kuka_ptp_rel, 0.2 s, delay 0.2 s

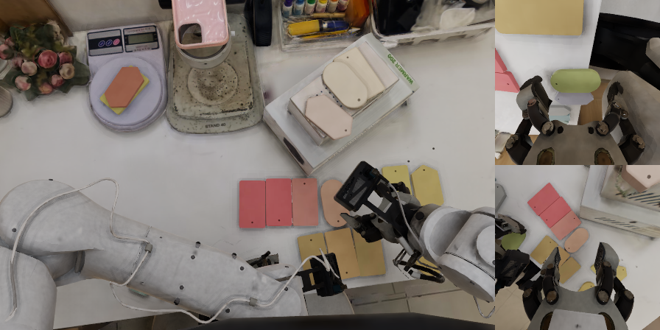R joints -80 -3 51 -138 -31 6 35, 282 -187 114, 38 45 -81, 76 -65 0, 68. L joints 24 -85 20 -109 33 31 -78, 130 -31 16, -1 -1 -100, -99 -17 1, 108. Camera 208 5 903, 18 -1 -98, -5 -100 0

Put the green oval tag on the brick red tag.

R: GRIP(68.7)
L: PTP_REL {A1 -0.19, A2 0.00, A3 0.01, A4 -0.21, A5 0.04, A6 0.13, A7 -0.04}
L: GRIP(55.3)
